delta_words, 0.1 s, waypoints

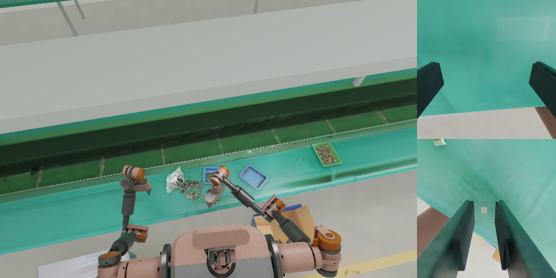R 15 1364 466, 0 100 -1, 64 0 77, 18. L -422 1299 493, 0 100 -2, 100 0 8, 78. Camera 1386, -2 83 56, 100 2 0

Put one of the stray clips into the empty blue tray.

R right 4 down 2 near 1 tipaway 0 close 1 L right 0
